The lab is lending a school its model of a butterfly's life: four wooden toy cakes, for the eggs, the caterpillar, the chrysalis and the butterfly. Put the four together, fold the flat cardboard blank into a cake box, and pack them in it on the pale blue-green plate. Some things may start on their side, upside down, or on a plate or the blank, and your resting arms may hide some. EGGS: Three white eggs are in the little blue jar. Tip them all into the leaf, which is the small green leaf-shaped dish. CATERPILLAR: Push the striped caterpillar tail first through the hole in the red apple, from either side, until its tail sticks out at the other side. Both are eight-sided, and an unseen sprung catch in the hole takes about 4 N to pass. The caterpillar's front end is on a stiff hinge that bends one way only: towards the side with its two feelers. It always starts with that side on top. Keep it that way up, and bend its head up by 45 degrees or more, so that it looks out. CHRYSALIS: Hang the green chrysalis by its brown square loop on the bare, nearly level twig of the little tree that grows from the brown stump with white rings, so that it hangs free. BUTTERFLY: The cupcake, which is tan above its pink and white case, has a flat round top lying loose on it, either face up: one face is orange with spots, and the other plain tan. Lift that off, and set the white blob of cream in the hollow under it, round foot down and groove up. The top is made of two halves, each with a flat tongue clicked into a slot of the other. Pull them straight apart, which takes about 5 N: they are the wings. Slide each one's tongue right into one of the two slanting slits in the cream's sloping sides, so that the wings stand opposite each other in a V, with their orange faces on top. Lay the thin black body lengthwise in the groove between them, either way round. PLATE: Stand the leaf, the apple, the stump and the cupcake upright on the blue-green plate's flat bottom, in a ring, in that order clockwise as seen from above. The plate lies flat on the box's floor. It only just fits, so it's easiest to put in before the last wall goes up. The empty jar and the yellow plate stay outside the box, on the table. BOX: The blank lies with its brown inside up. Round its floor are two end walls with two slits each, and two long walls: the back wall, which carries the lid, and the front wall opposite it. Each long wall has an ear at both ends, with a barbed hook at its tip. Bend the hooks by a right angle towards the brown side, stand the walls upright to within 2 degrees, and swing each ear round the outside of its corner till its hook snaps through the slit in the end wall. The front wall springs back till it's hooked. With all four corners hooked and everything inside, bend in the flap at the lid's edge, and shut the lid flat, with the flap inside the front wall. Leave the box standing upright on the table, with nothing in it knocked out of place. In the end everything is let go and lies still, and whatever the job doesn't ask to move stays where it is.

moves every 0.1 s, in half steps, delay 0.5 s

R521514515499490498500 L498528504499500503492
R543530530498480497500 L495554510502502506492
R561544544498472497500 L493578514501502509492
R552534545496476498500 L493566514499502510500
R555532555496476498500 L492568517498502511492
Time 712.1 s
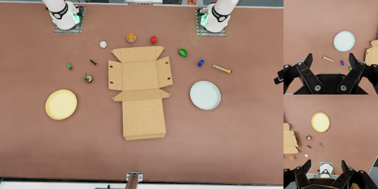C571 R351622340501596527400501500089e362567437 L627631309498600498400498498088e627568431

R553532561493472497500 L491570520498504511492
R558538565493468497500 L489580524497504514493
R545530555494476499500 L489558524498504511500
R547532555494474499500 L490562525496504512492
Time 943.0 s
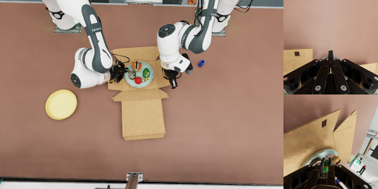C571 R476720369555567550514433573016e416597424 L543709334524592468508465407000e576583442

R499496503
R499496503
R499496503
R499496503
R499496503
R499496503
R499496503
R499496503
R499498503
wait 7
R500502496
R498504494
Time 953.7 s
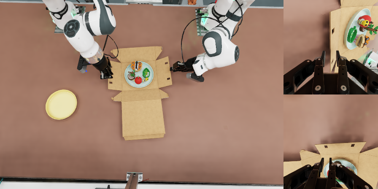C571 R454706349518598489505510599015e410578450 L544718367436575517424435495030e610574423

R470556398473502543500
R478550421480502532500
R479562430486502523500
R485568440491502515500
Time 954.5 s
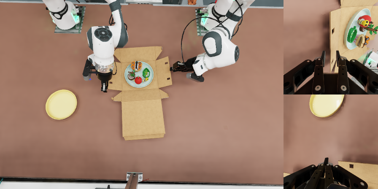C571 R445714327481592466496534594001e432600452 L544718367436575517424435495030e610574423

R541528479
R529524482499504506500 L502500503
R521522484500504507500 L502502503
R515520486500504507500 L500502504
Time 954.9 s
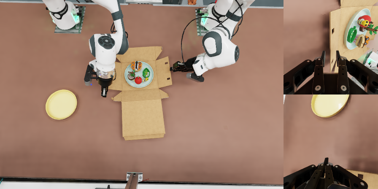C571 R445719324480591465496535594001e434604450 L544718367436575517424435495030e610574423

R510518486501504509500
R512518490501504509500
R515518490500502507500
R510518489500502507500
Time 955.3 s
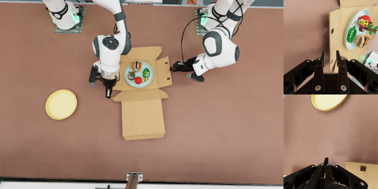C571 R450720323481591464497536593001e435606449 L544718367436575517424435495030e611574423

R510518489500502507500
R513518491501504509500
R511520491501504509500
R506520491501504509500
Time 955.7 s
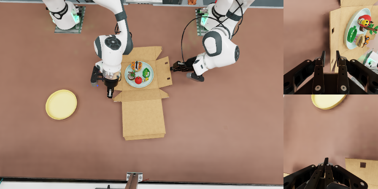C571 R452719323481591464497536593001e435606449 L545718368436575517424435495030e611574423

R501522490499504510500
R496522491499504510500
R496522491499504510500
R496522491499504510500
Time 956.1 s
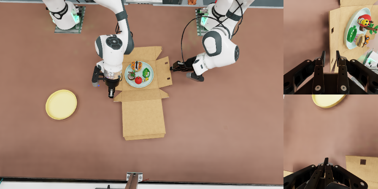C571 R454719323482592464497536593001e435607449 L544718368436575517424435495030e610573423

R498518489500502507500
R498514489
R499508491
R500502496
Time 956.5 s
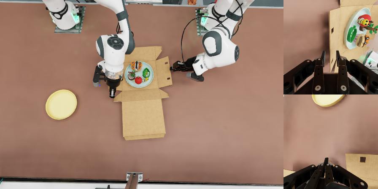C571 R455719323481591465497536593001e435608449 L544718368436575517424435495030e610573423

hold
R503496505
R503496508
R503496508
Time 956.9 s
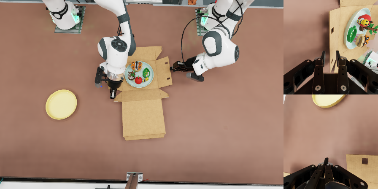C571 R454722322477590464496536593001e437611448 L544718368436575517424435495030e610573423

R503496508
R503496508
R503496508
R503496508
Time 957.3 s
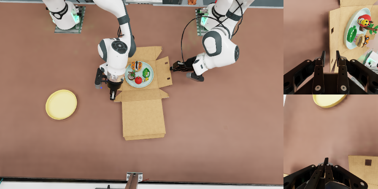C571 R454722321477590464496536593001e437611447 L544718368436575517424435495030e610573423

R500498507
R496500505
R493502504
R492502503
R493502500
R496500498
hold
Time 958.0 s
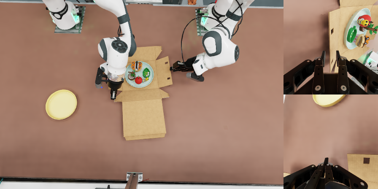C571 R455721322478591465497536593001e436610447 L544718368436575517424435495030e610573423

hold
hold
hold
hold
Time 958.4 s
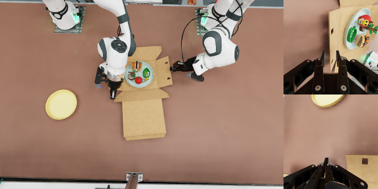C571 R454722322477591465497535594001e436610447 L544718368436575517424435495030e610573423

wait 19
R485492503
R471484507
R474458519
R484434539
R499422550
R501434580513500499500
R495454603522500500500
R489470612526500500500
